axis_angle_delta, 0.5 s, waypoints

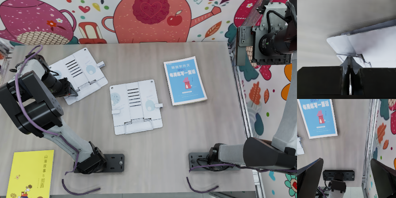R 276 -278 319, 48 1 -88, 1 -100 0, 87. L 297 366 20, -4 -7 -100, 98 19 -6, 0. Camera -23 28 810, 35 0 -94, -2 -100 -1

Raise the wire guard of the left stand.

right position: 0.0 0.0 0.0
left position: -2.2 2.5 1.5; rotation: 0.25 -0.04 -0.97 11.0
